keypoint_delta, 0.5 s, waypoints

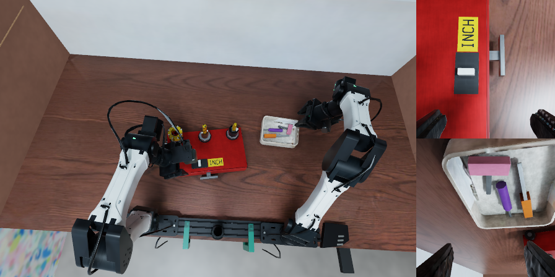R 378 819 424, -46 87 17, -34 1 -94, 54. L -71 773 222, 58 82 1, 11 -6 -99, 58. Camera 931, 1 92 38, 100 -1 0

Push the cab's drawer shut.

R500500500498500496502500504 L481481506528467480557456490
